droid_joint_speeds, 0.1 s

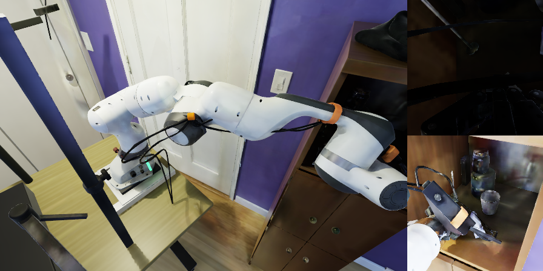R joints -76 60 11 -47 50 91 111, 625 462 284, -45 75 -48, 82 14 -55, 1. Camera 661 -224 811, -53 52 -67, 70 71 0

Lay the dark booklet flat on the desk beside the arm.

[-0.09, -0.02, -0.01, -0.02, -0.02, -0.07, -0.05, 1.00]
